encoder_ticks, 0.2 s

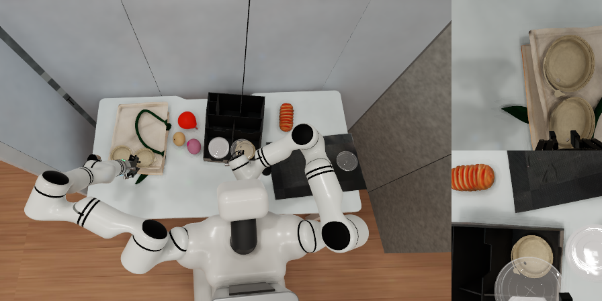R joints 98 99 14 92 66 -69 27, 327 -23 133, 36 -2 -93, -93 6 -37, 1. L joints -44 -39 2 -95 -107 9 84, 332 404 120, 34 -7 -94, 92 -19 34, 23. Camera -40 37 1278, 34 0 -94, -4 -100 -1
3160,3178,2204,3096,2795,1258,2352,1,1544,1605,2075,972,833,2148,3001,23

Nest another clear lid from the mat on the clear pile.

3199,3256,2241,2978,2812,1239,2312,0,1544,1605,2075,972,833,2148,3001,23
